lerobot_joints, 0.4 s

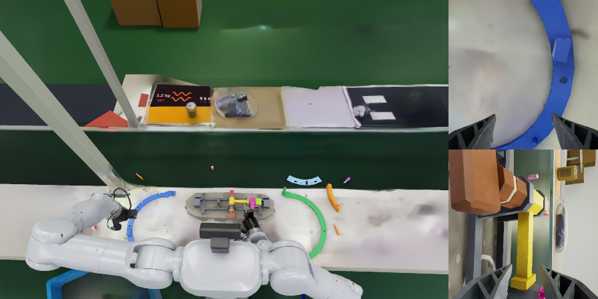R joints -111 -41 42 -125 -55 42 -5, 313 -87 101, 90 25 -37, 38 1 93, 22. L joints 98 23 -49 -104 65 -34 7, 253 449 97, 10 -17 -98, -11 98 -18, 45. Camera -124 -32 1317, 53 4 -85, 3 -100 -2
{"right_j1.pos": -110.8, "right_j2.pos": -40.6, "right_j3.pos": 42.2, "right_j4.pos": -125.1, "right_j5.pos": -54.9, "right_j6.pos": 42.2, "right_j7.pos": -5.1, "right_grip.pos": 26, "left_j1.pos": 98.4, "left_j2.pos": 23.1, "left_j3.pos": -48.9, "left_j4.pos": -103.8, "left_j5.pos": 65.2, "left_j6.pos": -33.8, "left_j7.pos": 7.2, "left_grip.pos": 55}

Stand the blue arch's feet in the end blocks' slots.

{"right_j1.pos": -110.8, "right_j2.pos": -40.6, "right_j3.pos": 42.2, "right_j4.pos": -125.1, "right_j5.pos": -54.9, "right_j6.pos": 42.2, "right_j7.pos": -5.1, "right_grip.pos": 27, "left_j1.pos": 101.7, "left_j2.pos": 21.7, "left_j3.pos": -52.7, "left_j4.pos": -102.7, "left_j5.pos": 67.5, "left_j6.pos": -37.8, "left_j7.pos": 0.6, "left_grip.pos": 55}
